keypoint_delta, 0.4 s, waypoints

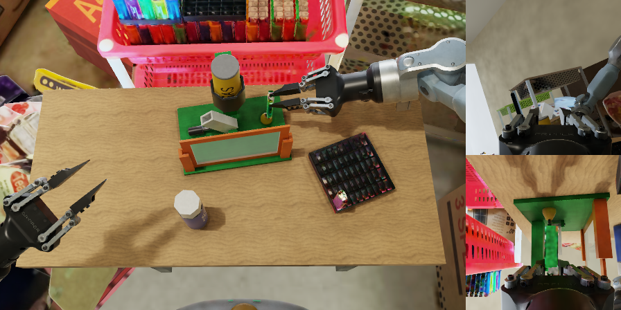R 45 744 377, -95 31 0, -1 -1 -100, 21. L -213 558 177, 80 -22 57, 60 36 -71, 33. Camera 1364, -4 94 34, 100 4 0

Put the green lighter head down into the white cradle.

R489390467493477468492461512 L486515501486497529467505528
